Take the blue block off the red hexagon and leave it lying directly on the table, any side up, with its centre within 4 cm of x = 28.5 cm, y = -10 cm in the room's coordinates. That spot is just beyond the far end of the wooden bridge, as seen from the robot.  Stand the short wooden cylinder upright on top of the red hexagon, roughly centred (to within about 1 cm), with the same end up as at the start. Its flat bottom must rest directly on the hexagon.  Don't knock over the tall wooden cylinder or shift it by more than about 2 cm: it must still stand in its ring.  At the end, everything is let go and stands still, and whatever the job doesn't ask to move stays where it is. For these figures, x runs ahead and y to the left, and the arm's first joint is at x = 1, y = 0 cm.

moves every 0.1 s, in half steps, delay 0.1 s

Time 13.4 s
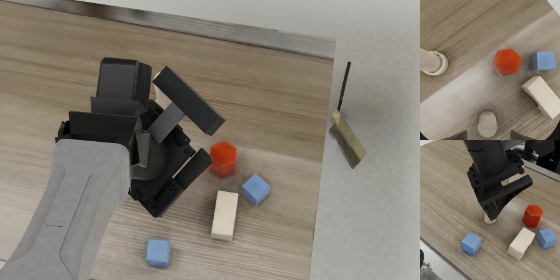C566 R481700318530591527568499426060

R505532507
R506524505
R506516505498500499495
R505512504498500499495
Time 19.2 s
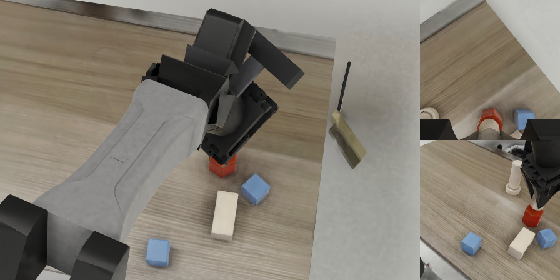C566 R504692331531590529568500426026

R497526492492500503500
R497526492492498503500
R496526494492498503500
R496522494
R496516494
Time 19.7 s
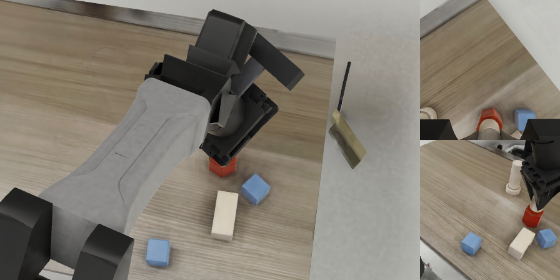C566 R504694330530591527568499427026

R496510494
R496508494
R497506496
R497504496
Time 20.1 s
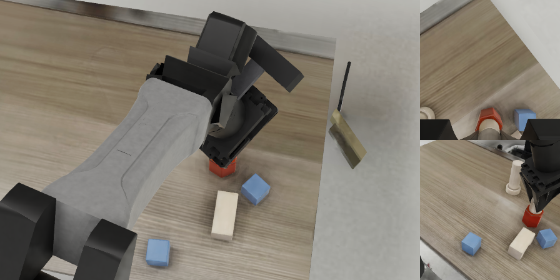C566 R504694330530592527568499427026

hold
hold
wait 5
R499502497500502500535
R499502497500502500535
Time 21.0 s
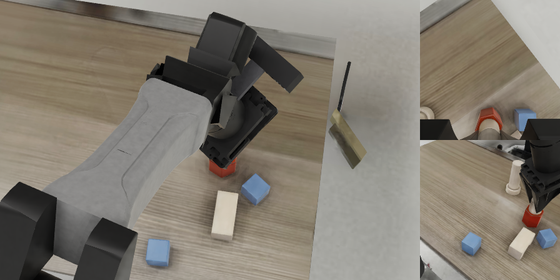C566 R503695329530592526568498427048

R502498501503500499523
R504492506
R503492508
R502492505
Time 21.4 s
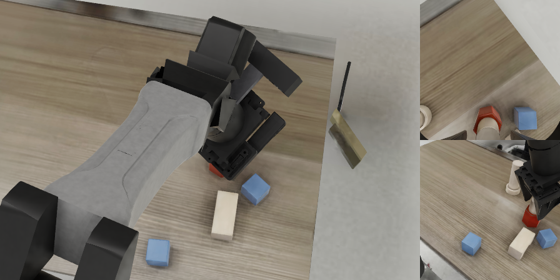C566 R503696329530592526568498427061

R502492505
R506464514508500497500
R510436525514500494500
R507408523516500494500
R506388520517500493500
R496406505509500495500
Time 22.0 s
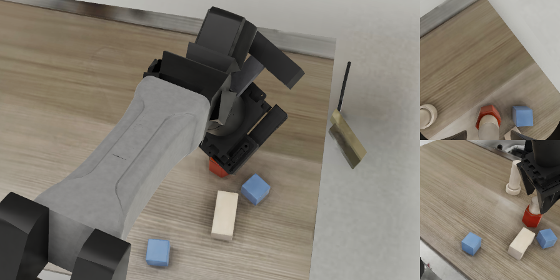C566 R504685330531591529568500427061

R486430491503500499500
R486458487497502501500
R487472494
R490476502503502499500
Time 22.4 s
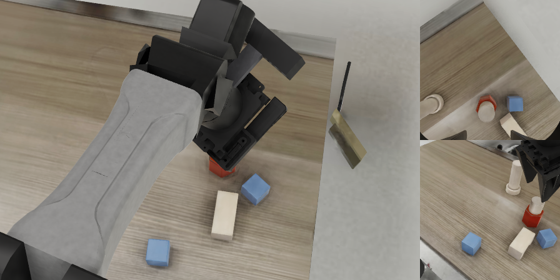C566 R501682327529592525568499427061

R494476504
R497476505
R501476507505502498500
R501476507505500498500
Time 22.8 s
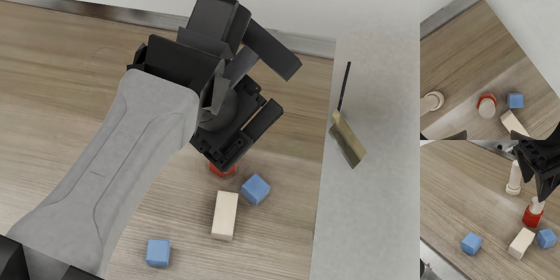C566 R501682326529593525568498427061

R500476509506500496500
R502474510506500496500
R501478507
R502486505
R500496500
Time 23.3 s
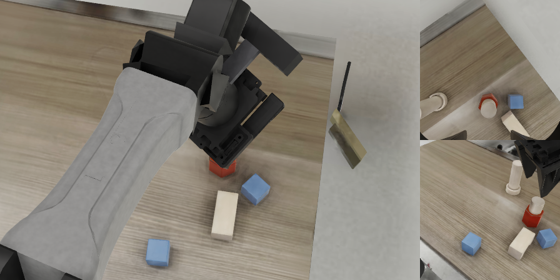C566 R501679327530591527568500427061

hold
hold
hold
hold
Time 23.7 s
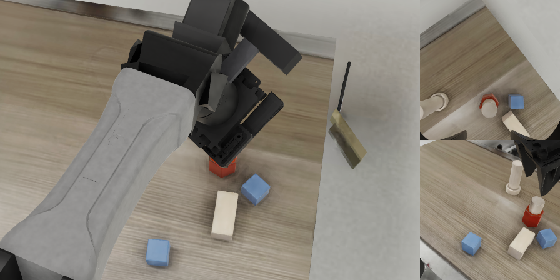C566 R501679327530591527568500427061

hold
hold
hold
hold
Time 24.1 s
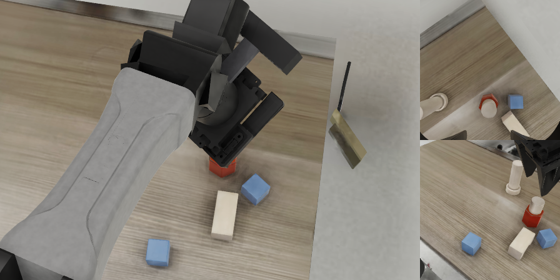C566 R501679327530591527568499427061

hold
hold
hold
hold
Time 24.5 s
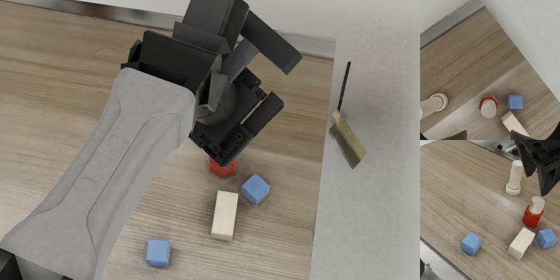C566 R501679327530591527568499427061

done
